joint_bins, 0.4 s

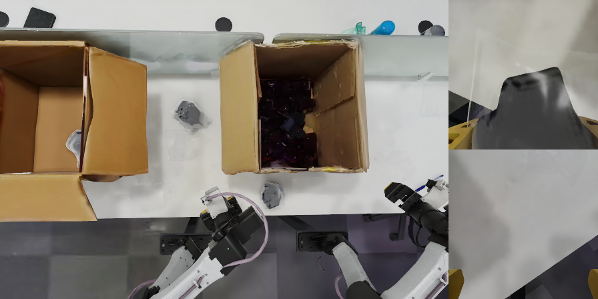R joints -45 70 74 -70 -4 -9, 197 -448 217, 33 -23 -92, -57 -82 0, 93. L joints -52 69 63 -78 -21 -78, 170 151 166, 35 15 -92, 46 -89 3, 66. Camera 294 172 984, 8 -5 -100, -1 -100 5

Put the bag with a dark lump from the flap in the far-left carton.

128 128 129 128 128 128 254 201 117 173 110 113 192 70
